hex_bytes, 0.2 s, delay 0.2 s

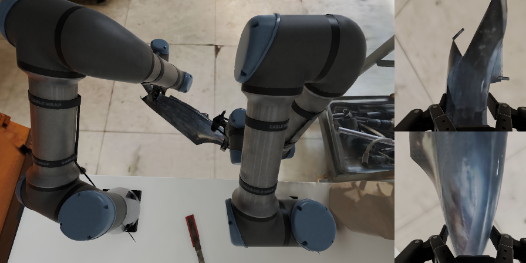R 150 949 260, 0 100 0, 55 0 83, 71. L -205 926 485, -17 95 -27, 53 32 79, 69. Camera 1019, 0 95 31, 100 0 0

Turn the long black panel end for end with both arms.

8297D8800802800878A6882988B7D8801836860A7B
